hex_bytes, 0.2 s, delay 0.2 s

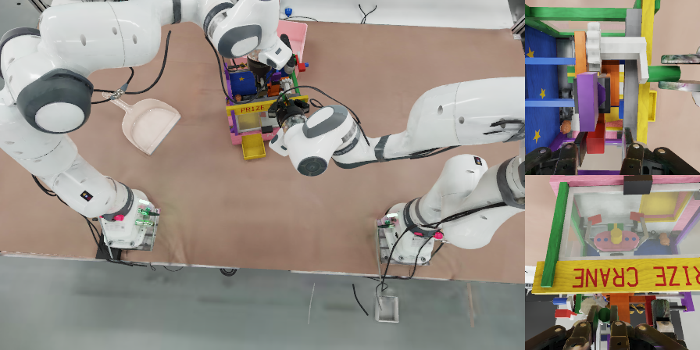R 74 789 531, -14 49 86, -99 1 -16, 14. L -7 803 579, -2 100 -1, 20 -1 -98, 37. Camera 1090, 1 95 32, 100 -1 0

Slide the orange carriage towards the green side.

8037FD803800800800FFB80080080080580D80C8B9
